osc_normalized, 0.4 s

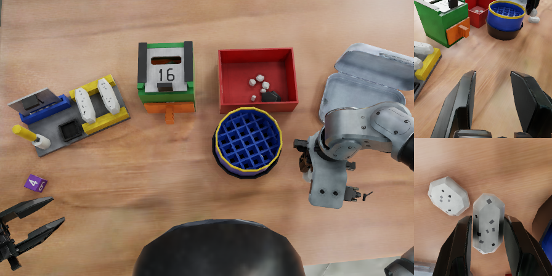R 212 -180 53, -15 1 -99, 20 98 -2, 25. L 147 247 151, 48 -81 -34, -85 -53 7, 32. Camera 113 16 689, 25 -1 -97, -4 -100 0

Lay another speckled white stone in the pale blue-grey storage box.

[0.160, -0.138, 0.030, 0.013, 0.005, -0.462, 1.00, 0.000, 0.000, 0.000, 0.000, 0.000, 0.000, 0.24]
